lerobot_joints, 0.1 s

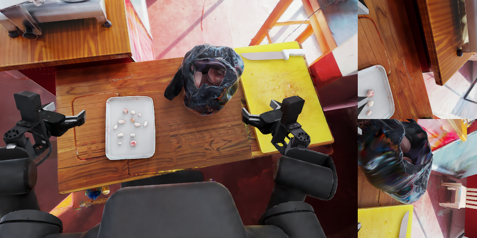R joints 21 -12 -27 -152 0 71 41, 364 -322 225, 79 23 -56, 28 -96 0, 107. L joints 21 20 29 -150 18 79 -30, 354 318 196, 72 -25 -65, -26 -96 9, 105. Camera 150 8 859, 24 -9 -97, -2 -100 9
{"right_j1.pos": 21.3, "right_j2.pos": -12.0, "right_j3.pos": -26.9, "right_j4.pos": -152.4, "right_j5.pos": -0.2, "right_j6.pos": 70.7, "right_j7.pos": 41.3, "right_grip.pos": 100, "left_j1.pos": 20.8, "left_j2.pos": 19.8, "left_j3.pos": 29.3, "left_j4.pos": -150.3, "left_j5.pos": 18.1, "left_j6.pos": 78.8, "left_j7.pos": -29.7, "left_grip.pos": 98}

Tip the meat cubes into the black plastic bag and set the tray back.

{"right_j1.pos": 21.3, "right_j2.pos": -12.0, "right_j3.pos": -26.9, "right_j4.pos": -152.4, "right_j5.pos": -0.2, "right_j6.pos": 70.7, "right_j7.pos": 41.3, "right_grip.pos": 100, "left_j1.pos": 14.8, "left_j2.pos": 24.5, "left_j3.pos": 31.1, "left_j4.pos": -145.5, "left_j5.pos": 33.8, "left_j6.pos": 89.3, "left_j7.pos": -22.2, "left_grip.pos": 85}
